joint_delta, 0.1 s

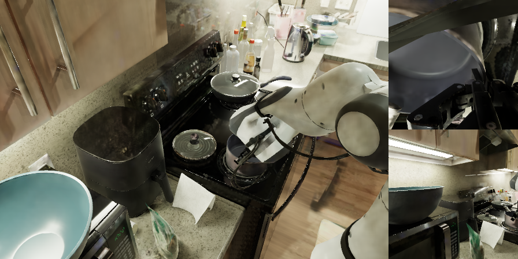R joints -47 3 23 -145 68 169 -92, 471 -249 137, 49 -3 -87, -4 100 -6, 7. Camera 110 444 923, 49 -59 -64, -77 -64 0

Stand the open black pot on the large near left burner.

R507509511504548517451493
